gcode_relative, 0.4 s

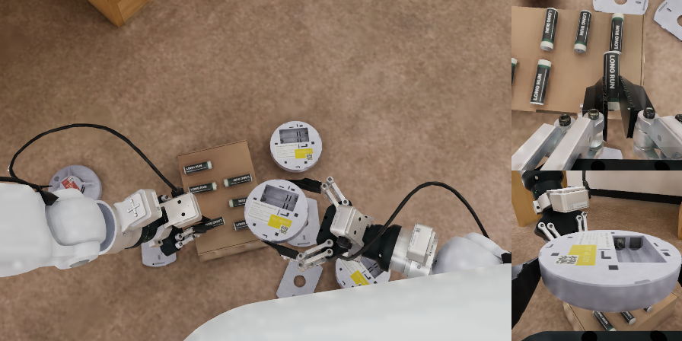R 334 -26 226, 49 85 -18, 87 -50 0, 97. L 356 79 109, 9 -57 -82, -99 -14 -1, 13. Camera 102 37 1192, 30 -5 -95, -16 -99 0

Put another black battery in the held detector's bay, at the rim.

T1 G91 G1 X0.0 Y0.0 Z0.0 A0.0 B0.0 C0.0 S56.2
T2 G91 G1 X0.1 Y-0.9 Z4.4 A-0.1 B0.0 C-0.2 S0.0
